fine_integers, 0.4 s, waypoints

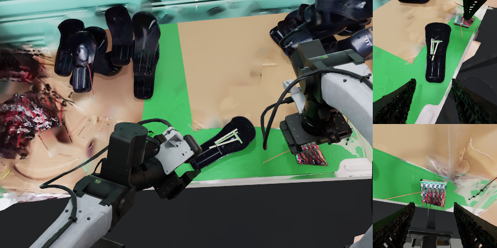R 257 -168 42, -15 -5 -99, 31 -95 0, 73. L 217 87 50, 41 -58 -71, -82 -57 -1, 67. Camera -5 4 850, 35 10 -93, 4 -100 -9
25691,-16838,4205,30671,4860,-2479,7273,21673,8669,5012,23193,-12156,9691,6712

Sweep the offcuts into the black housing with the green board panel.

24486,-18437,10395,30676,4892,-2619,7376,20805,9471,10343,23098,-12208,9320,6754
